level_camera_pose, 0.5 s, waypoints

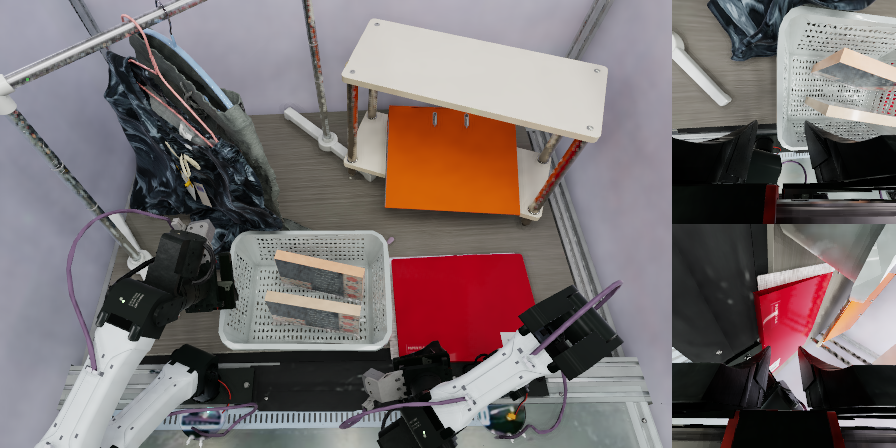R 170 891 214, -4 69 72, -11 -72 69, 43. L -258 792 312, 8 83 56, 99 -11 1, 72. Camera 961, -3 86 51, 100 3 0
R543723304496569572489428569043 L436698328508583556599489501072

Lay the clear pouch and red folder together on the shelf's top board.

R542725302498564577496423564044
